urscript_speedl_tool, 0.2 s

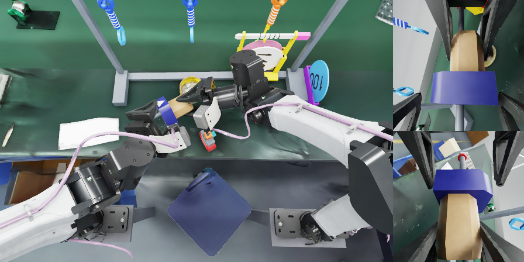R -40 539 239, -95 30 -5, -29 -82 50, 40. L -97 525 202, 29 40 87, 30 82 -48, 83. Camera 715, -1 95 30, 100 2 0

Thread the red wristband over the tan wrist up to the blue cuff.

speedl(in_tool([0.000, 0.000, 0.000, 0.00, 0.00, 0.00]), a=5) # right
rq_move(255) # right
speedl(in_tool([-0.003, 0.005, 0.021, 0.00, -0.02, 0.03]), a=5) # left
rq_move(16) # left
